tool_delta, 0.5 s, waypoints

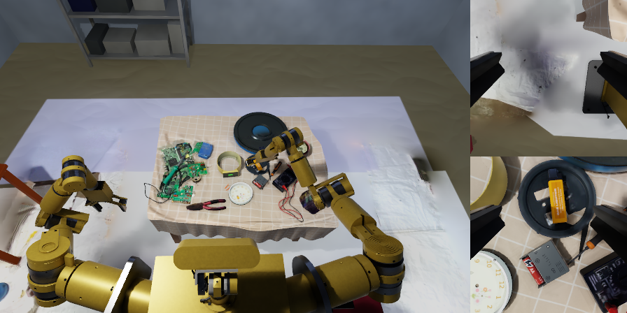R 145 1147 765, -10 92 39, 96 0 26, 85. L -510 1111 478, 0 100 0, 100 0 2, 91. Camera 1248, 2 82 57, 100 -2 0

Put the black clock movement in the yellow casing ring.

R421495510526505444501 L500500500
